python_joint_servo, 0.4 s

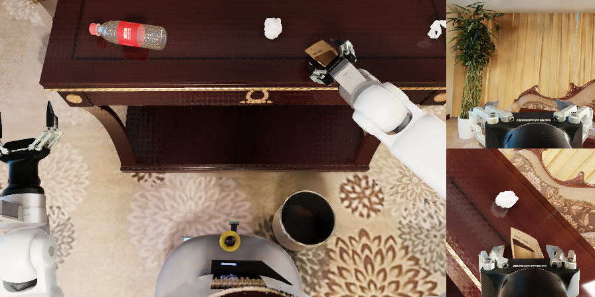R joints -3 30 -42 103 43 -35 7, 670 -227 38, 84 19 -51, 50 -65 57, 76. L joints 100 -72 -66 -136 -40 12 -1, 422 431 176, 98 18 10, 17 -98 7, 103. Camera 96 20 785, 37 1 -93, 2 -100 0
right.servo_j([-0.050, 0.515, -0.734, 1.789, 0.758, -0.613, 0.128])
right.gripper.move(0.076)
left.servo_j([1.738, -1.255, -1.159, -2.377, -0.696, 0.205, -0.026])
left.gripper.move(0.103)

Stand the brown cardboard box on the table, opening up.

right.servo_j([-0.051, 0.517, -0.735, 1.789, 0.758, -0.613, 0.129])
right.gripper.move(0.036)
